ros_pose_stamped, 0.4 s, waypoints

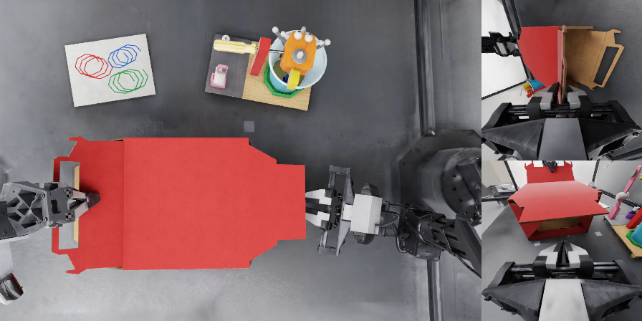R -26 -145 49, 16 95 -27, 99 -17 0, 0. L -16 168 157, 9 -72 -69, -2 69 -72, 4. Camera 1 -9 867, 6 -7 -100, -2 -100 7
right_pose: {position: {x: -0.0263, y: -0.1453, z: 0.0488}, orientation: {x: -0.609, y: -0.515, z: -0.462, w: 0.387}}
right_gripper: {position: 0.0000}
left_pose: {position: {x: -0.0155, y: 0.1678, z: 0.1567}, orientation: {x: -0.026, y: 0.918, z: -0.393, w: 0.036}}
left_gripper: {position: 0.0035}

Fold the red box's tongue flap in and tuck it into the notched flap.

right_pose: {position: {x: -0.0265, y: -0.1450, z: 0.0490}, orientation: {x: -0.608, y: -0.516, z: -0.462, w: 0.388}}
left_pose: {position: {x: -0.0189, y: 0.1726, z: 0.1489}, orientation: {x: -0.032, y: 0.924, z: -0.380, w: 0.037}}
left_gripper: {position: 0.0000}
